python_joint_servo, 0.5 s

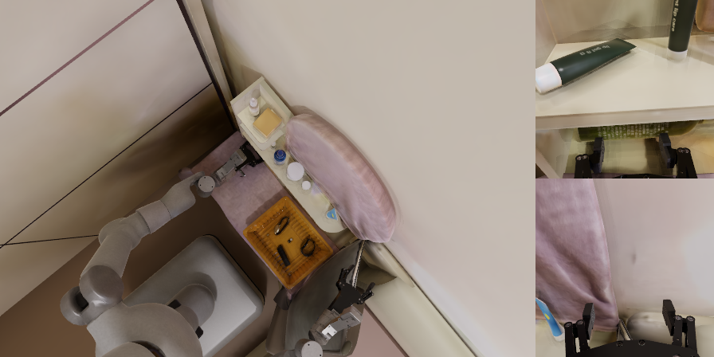R joints 10 7 4 -118 7 53 10, 565 -220 327, 95 16 -26, 16 -99 -2, 71. L joints -19 24 29 -53 -36 -8 5, 612 313 17, 95 0 -32, 0 -100 0, 58. Camera 463 77 1577, 7 8 -99, 77 -64 0
right.servo_j([0.181, 0.125, 0.067, -2.056, 0.129, 0.929, 0.169])
right.gripper.move(0.071)
left.servo_j([-0.330, 0.418, 0.513, -0.925, -0.621, -0.147, 0.093])
left.gripper.move(0.058)

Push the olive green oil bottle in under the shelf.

left.servo_j([-0.381, 0.390, 0.520, -0.856, -0.615, -0.156, 0.075])
left.gripper.move(0.059)
